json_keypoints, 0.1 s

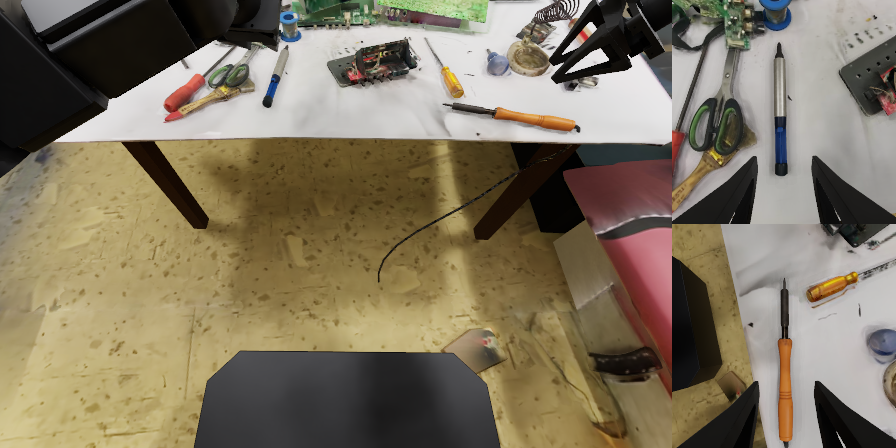R 634 -299 104, 14 51 -85, 97 -25 0, 42. L 694 145 102, 52 -7 -85, -12 -99 0, 41. Base. Camera 215 24 365, 50 0 -87, 1 -100 0
{"right": {"points": [618.1, -360.9, 205.6, 604.5, -291.8, 103.7, 664.1, -307.1, 103.9]}, "left": {"points": [630.7, 152.7, 203.4, 689.9, 114.4, 101.6, 697.4, 174.8, 101.4]}, "base": [0.0, 0.0, 0.000]}

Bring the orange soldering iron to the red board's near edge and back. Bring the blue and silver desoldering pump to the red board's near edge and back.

{"right": {"points": [618.0, -361.0, 205.0, 604.3, -292.2, 102.9, 663.9, -307.6, 103.1]}, "left": {"points": [630.3, 153.2, 203.4, 689.5, 114.2, 101.7, 697.1, 176.0, 101.5]}, "base": [0.0, 0.0, -0.001]}
